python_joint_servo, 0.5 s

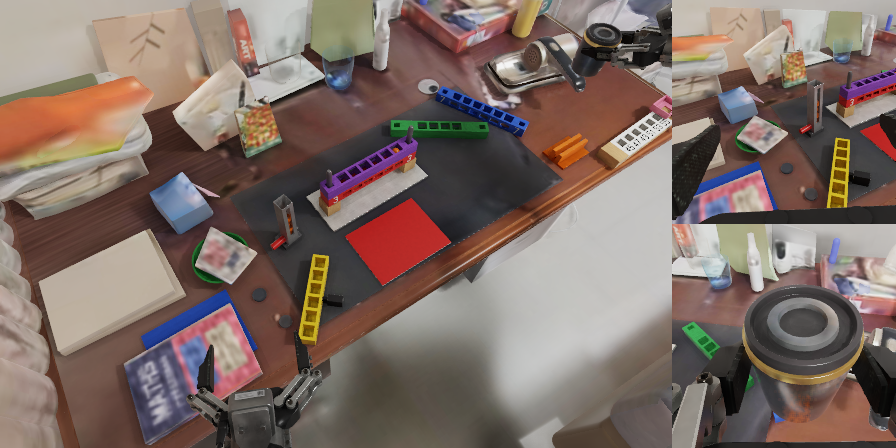R joints -116 -9 91 84 89 -28 -15, 667 -461 271, 87 23 -43, 26 -97 0, 62. L joints 124 -35 -108 -138 -87 32 3, 425 333 272, 92 -26 -28, -27 -96 -1, 100. Camera 231 308 814, 47 -22 -86, -44 -90 -1
right.servo_j([-2.033, -0.162, 1.581, 1.470, 1.559, -0.492, -0.254])
right.gripper.move(0.062)
left.servo_j([2.168, -0.608, -1.886, -2.411, -1.514, 0.562, 0.050])
left.gripper.move(0.100)

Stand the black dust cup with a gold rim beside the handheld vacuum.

right.servo_j([-2.074, -0.195, 1.539, 1.265, 1.515, -0.405, -0.409])
right.gripper.move(0.021)
